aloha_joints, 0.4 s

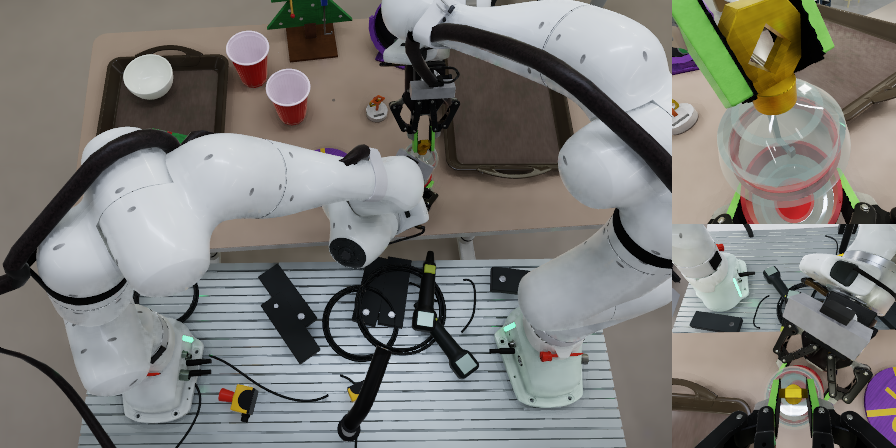R joints 9 3 17 -113 16 80 -156, 329 -169 149, -64 -1 -76, -1 100 0, 29. L joints -70 17 5 -125 120 153 -141, 319 -164 27, 67 -47 -58, -58 -82 0, 77. Camera -223 25 1105, 38 -1 -93, -6 -100 -1
[-1.226, 0.294, 0.087, -2.184, 2.102, 2.670, -2.464, 0.87, 0.157, 0.052, 0.300, -1.967, 0.277, 1.400, -2.718, 0.33]

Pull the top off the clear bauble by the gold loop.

[-1.226, 0.295, 0.086, -2.184, 2.101, 2.670, -2.464, 1.00, 0.124, 0.080, 0.259, -1.839, 0.312, 1.251, -2.606, 0.00]
